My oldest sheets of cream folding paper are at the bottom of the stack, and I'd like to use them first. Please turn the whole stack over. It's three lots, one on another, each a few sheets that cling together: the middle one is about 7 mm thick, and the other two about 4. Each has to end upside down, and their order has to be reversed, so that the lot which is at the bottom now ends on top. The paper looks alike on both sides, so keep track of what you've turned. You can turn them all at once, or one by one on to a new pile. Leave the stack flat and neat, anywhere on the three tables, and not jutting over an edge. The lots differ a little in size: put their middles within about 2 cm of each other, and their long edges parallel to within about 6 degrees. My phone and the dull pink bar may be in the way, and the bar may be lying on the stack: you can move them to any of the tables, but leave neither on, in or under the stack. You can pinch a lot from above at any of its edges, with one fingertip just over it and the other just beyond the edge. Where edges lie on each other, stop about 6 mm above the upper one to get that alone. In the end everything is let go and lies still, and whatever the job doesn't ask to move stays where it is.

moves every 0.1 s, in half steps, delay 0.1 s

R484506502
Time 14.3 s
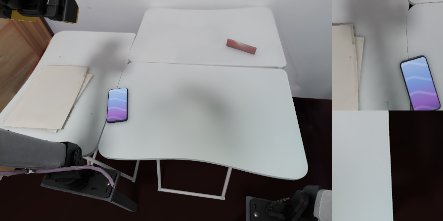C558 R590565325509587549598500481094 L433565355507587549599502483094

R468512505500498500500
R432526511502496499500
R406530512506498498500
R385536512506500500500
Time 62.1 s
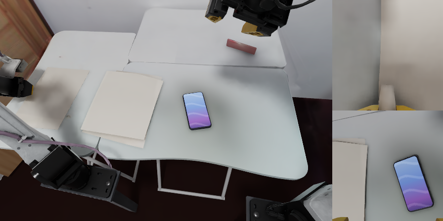C558 R527562336481583552593533481052 L364639365511587548599497483008

L505426503501502512493
L508386506505502517493
L514352513509504524493
L520338519512504528493
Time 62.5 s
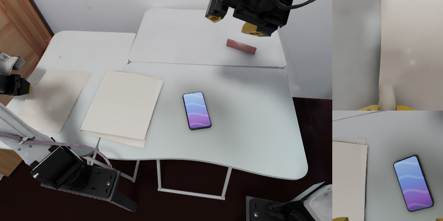C558 R527562336481583552593533481052 L366629363510588546599498483008

L538350516512504526493
L549362511509502524493
L558378506506502521493
L561386503505500517493
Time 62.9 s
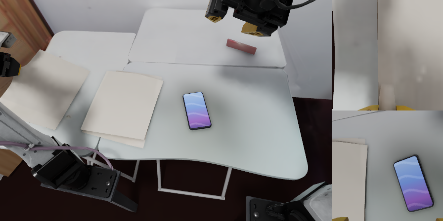C558 R527562336481583552593533481052 L373608365502587548597509479008

L563402501506498513493
L563414496505496509493
L571432492504496507493
L577444486505496505493
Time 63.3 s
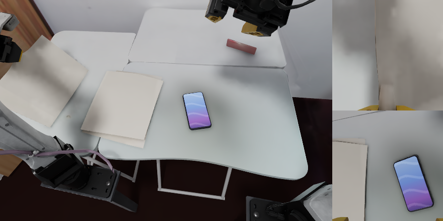C558 R527562336481583552593533481052 L384596365500588548596513477008

L596462479505494503493
L615486467501494498493
L626510462496492495493
L624520460496490495493
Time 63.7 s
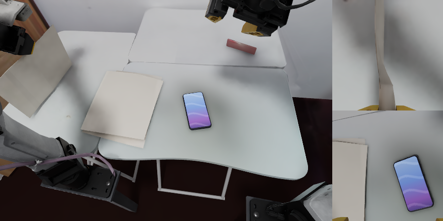C558 R527562336481583552593533481052 L402591363500586551596515474008

L620522461496488495493
L614520463499486496493
L608526465499486496493
L605532466498484494493
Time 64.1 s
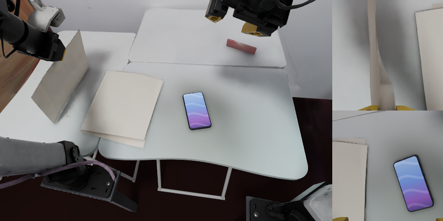C558 R527562336481583552593533481052 L424594358504587549595512471008

L599544467498482494493
L595552469500480494493
L589566468501480496493
L583572470501480498493
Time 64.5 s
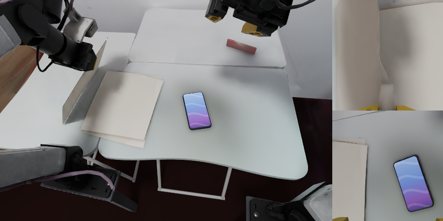C558 R527562336481583552593533481052 L444602353507588548595509470008

L573582473500480500493
L566590475501480504493
L550606477502480506493
L536616479500480506493
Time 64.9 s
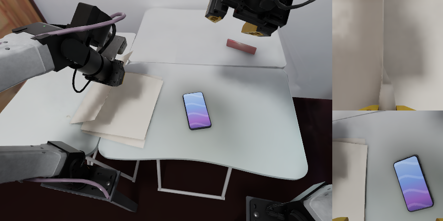C558 R527562336481583552593533481052 L460615350507587549595508471008

L515608481500482508493
L504598484500484508493
L494574487502488508493
L488556489502490508493
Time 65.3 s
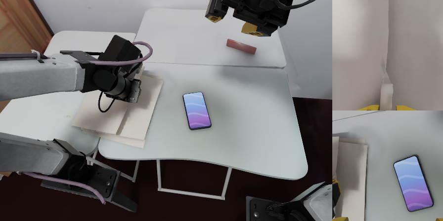C558 R527562336481583552593533481052 L464631349503588548596510475008

L487532489504492505493
L487518489504494505493
L487512491504494505493
L490510493504496505493
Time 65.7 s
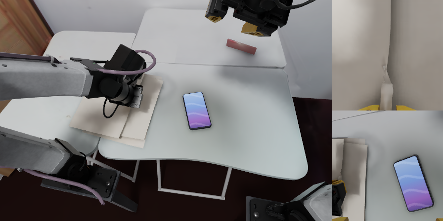C558 R527562336481583552593533481052 L464634349502587548597511477008

L490510493503496503493
L490508493
L490506493
L493500498
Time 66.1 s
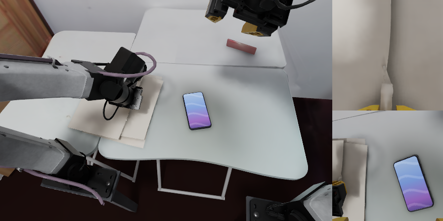C558 R527562336481583552593533481052 L462635348499587549597513478008

hold
L501496502
L502496501
hold
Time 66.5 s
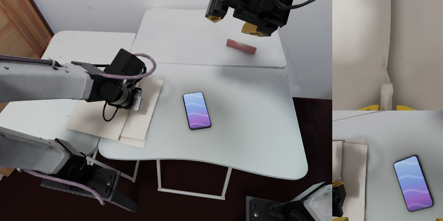C558 R527562336481583552593533481052 L462635348499587549597513479008

hold
hold
hold
hold
R488512501502500499500 L500500500498500501525
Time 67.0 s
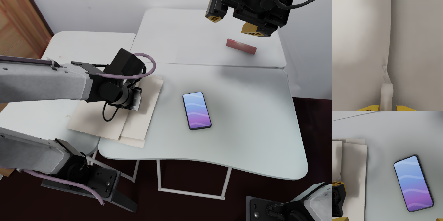C558 R527562336481583552593533481052 L462635348499587550597513479008

R476524503501502498500 L500500500498500501525
R447554505501502489495 L500500500500500500517
R424576505502504485495
R412598511501506481495 L496484501
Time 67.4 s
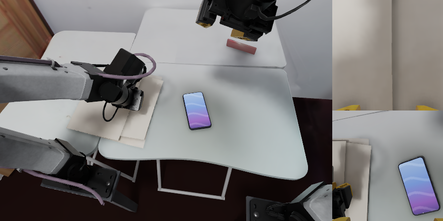C558 R518567337481582554594532484047 L462635348499587550597513479032

R410612513498510478500 L492470502
R411612515500512477500 L464454512499500498500
R409608516504514476500 L442442531502502493500
R409608516506514477494 L411452546503504489500
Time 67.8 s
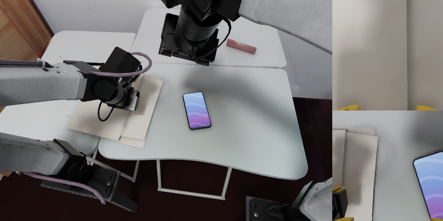C558 R501585338491585553596521483045 L456631348497588548598513482032

R409606518506512477494 L399468548501512487500
R406598521508512479494 L394484543498518486500
R398586523512510482500 L398490544498524486500
R395580524513510486500 L411492546502526485500
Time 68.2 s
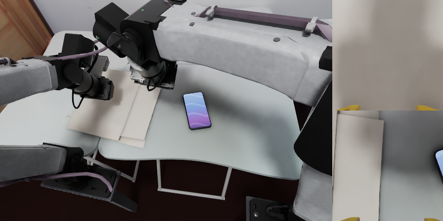C558 R482607340505585552598506481037 L431629354500589546599506489032

R396582522513510486500 L421494550504528484500
R408588520510510485495 L443508541504526486500
R416592518511508487495 L460520536507524490500
R436584516510506493500 L483524528506520492500
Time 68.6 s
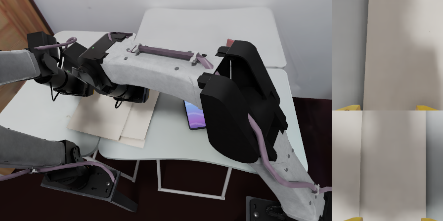C558 R466624343513583554598498478032 L420633359507589545598501483032

R451574512510504497500 L493520519507516494500
R468550511508504500500 L499518513505510495500
R476536509509502502500 L502520506503508495500
R483526507506502500500 L503522497498506492500
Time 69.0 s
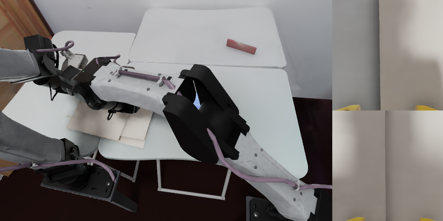C558 R462633344515583555597498477032 L419634362508587548598502479032

R490524503 L504518493496504493500
R494520500 L503512495498502494500
R496514499 L503510495498502494500
R494508500 L503510495498502494500
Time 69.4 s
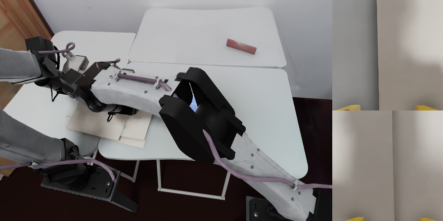C558 R462634344515582555597498477032 L419635361509588547598502478032

R494508500 L503508497498502494500
R494508500 L503508497498502494500
R494508500 L501506498
R494506500
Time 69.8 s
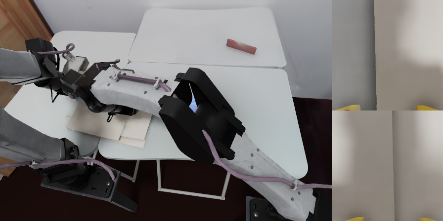C558 R461635344515582555597498477032 L420636361511588547598499478032

R496502501
R497496503
R499496502
hold
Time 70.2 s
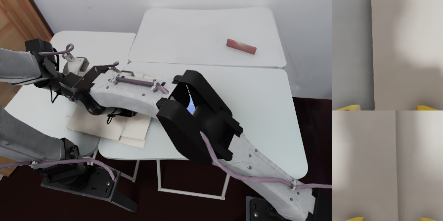C558 R461635344515581556597498476032 L420636361512588547597499477032

hold
hold
R500500500500500500468 L500500500500500500468
R500500500500500500468 L500500500500500500468
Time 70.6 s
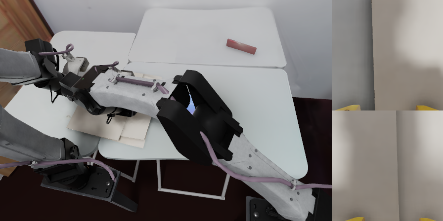C558 R461635344516581556597497476010 L419636361511588547597499478011

R498500501501500502490 L502500499500500500490
R496500501501500502492 L506500498499502498493
R498500501501500502492 L506500498499502498493
R498500501501500502492 L508500498499502498493
L508500498
L508500498
L508502498
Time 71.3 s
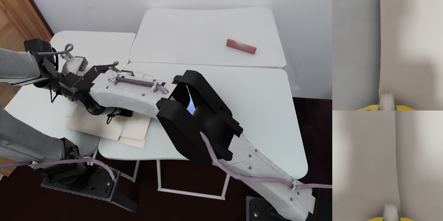C558 R461636344516581556597497477009 L419636361510587547598500478008

L506500498
L505500496
L505500496
R500496500 L505500496
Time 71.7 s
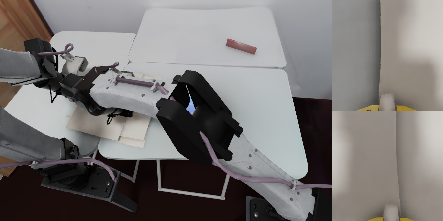C558 R461636344516581556597497477009 L419636361511587548598500478008

R500496500 L503500497
R500496500 L503500497
R500496500 L504500499
R500496500 L504500499
R500496500
R501480502 L504486501
R501464504 L504470501
R500436506 L504440507
R498406515504500505492 L501416516
R522412510507500509492 L527422515507502504493
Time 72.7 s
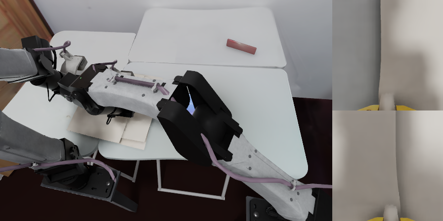C558 R462631342517582554597494478009 L420631359513589544598497478008

R552436500506502507492 L556438507510502505493
R576454489 L576466495505500503493
R577456486 L575484487
R558478492 L550516486499494502493
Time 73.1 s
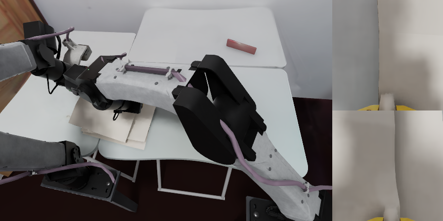C558 R472627341517582555597497475009 L431623359514587548597498475008

R539500497 L531536491497492503493
R518516505 L513548501499494504493
R511522509 L508552506499496502493
R505514511 L502546506499496502493
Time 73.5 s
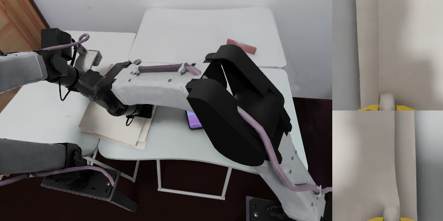C558 R476632340516581556597497476009 L435630357513587547597498476008

R505512511 L502538506
R505504509 L504522505
R504500507 L504512505
R502496508 L504506505
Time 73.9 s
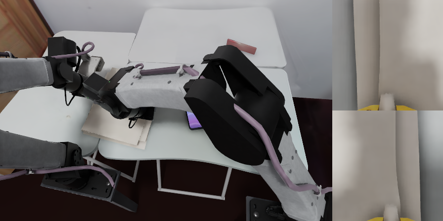C558 R476634340516581556597498477009 L434634357512587547597498477008

R502494508 L504504507
R502494508 L504504507
R502494508 L504504505
R502494506 L504502505
R499496504
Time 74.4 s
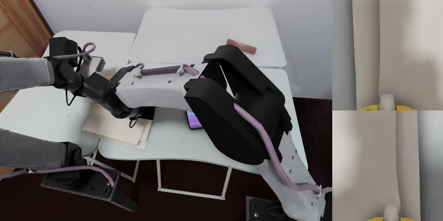C558 R477634340516581556597497477009 L435634358512587547597499477008

R499494504
R499494502
R499496502
R497496503
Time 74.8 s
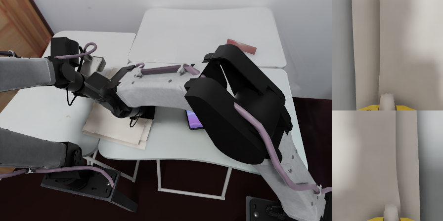C558 R477634341516581556597497477009 L435634358511588547597500478008

R497496503
R496496501
R496496501
R497496503
R496496501
R496496501
R496496501
R496496501
R496496501
R498496501
hold
hold
L500498500
R502498499 L499498502
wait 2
R502498499501500502524 L499498502500500500525
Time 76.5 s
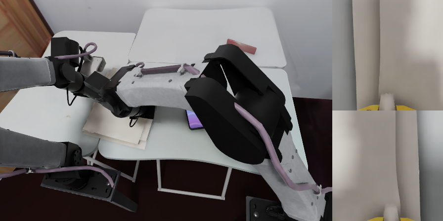C558 R477634341516581556597497477009 L435635358511588547597500478008

R502498499501500502524 L499498502500500500525
R507500496499500498517 L496498501501498502517
R514506492496498493500 L487496504502496506500
R514510492496498493500 L485496504502494506500
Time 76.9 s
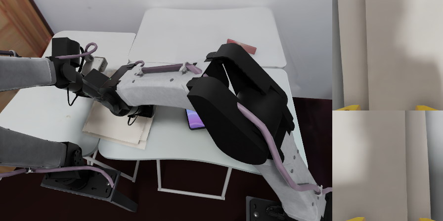C558 R475632342513580558597502477031 L437635358515588546597497476032

R514510492496498493500 L485496504502496506500
R512494492496498495500 L487482504502496506500
R510478493496500495500 L488464503502496506500
R510440499499498496507 L487422512509496504506
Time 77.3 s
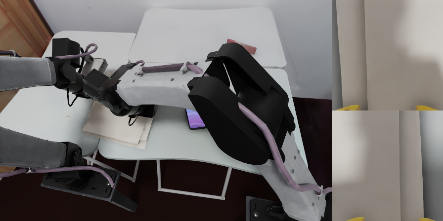C558 R477631341515581556597498477031 L437635355514590542597496476032

R505404509502498501507 L485380527520498503506
R504376520508498506515 L478362531527498501515
R508368527510498507512 L471362529531498499513
R512388526510498505513 L473382522527498499514
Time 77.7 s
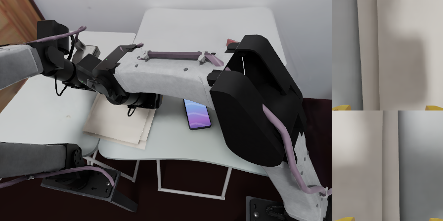C558 R480615341516581557597498476049 L434618357512587549598498478049

R513412523509498502508 L480396518524500497508
R509440518506498498507 L488422516518502497506
R506456515505498496500 L491438511516502498500
R501474512 L495458510512502499500
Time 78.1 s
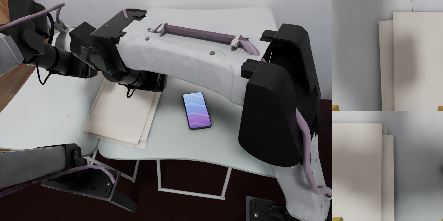C558 R482603343514580558597499476060 L432606359513583555598499478059

R499486511 L494468508510502499500
R501494510 L494474508508500500500
R501496510 L496476507508500500500
R500496508 L496476507508500500500
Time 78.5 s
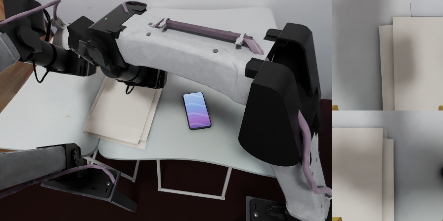C558 R482602344514580559597500477060 L432605359513582556597499478059

R500498508 L496478507508500500500
R501502504 L495480505506500500500
R501504502 L497488503
R501506502 L499494502
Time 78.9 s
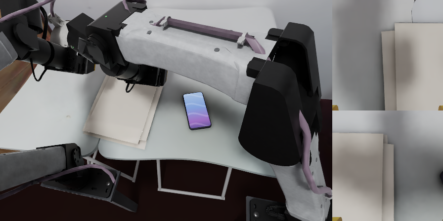C558 R482600344514579560597499477060 L431603360513580558598500478059

R498506501
R498506501
R498508501
R500510500
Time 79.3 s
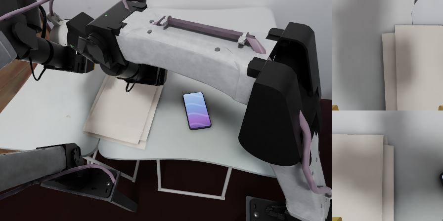C558 R482600345514578560597500477060 L431602360513580558597500478059

R500508500
R500510500
R500508500
R500508500
R499508498
R500506500
hold
